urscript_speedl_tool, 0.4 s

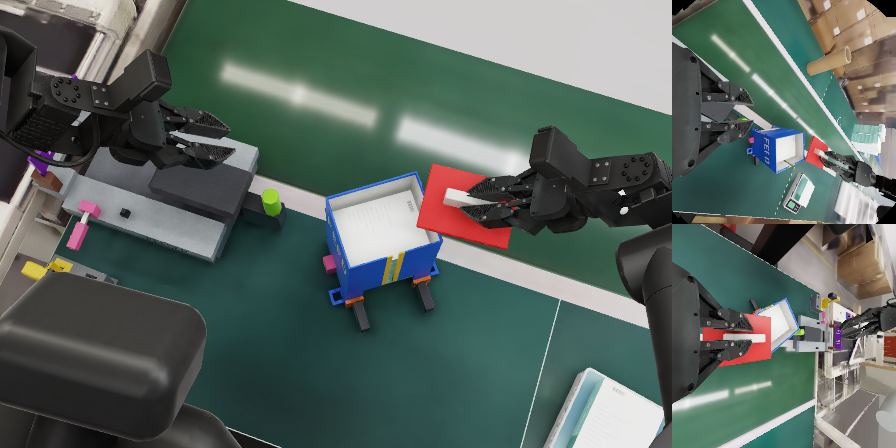R 188 932 367, -67 71 19, 27 0 96, 16. L -156 908 442, 69 70 19, 26 0 -97, 29. Camera 1200, 0 94 34, 100 0 0

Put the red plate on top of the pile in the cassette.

speedl(in_tool([0.074, -0.029, 0.057, 0.34, 0.00, -0.35]), a=5) # right
rq_move(255) # right
speedl(in_tool([0.025, 0.016, 0.031, 0.03, -0.02, -0.03]), a=5) # left
rq_move(186) # left
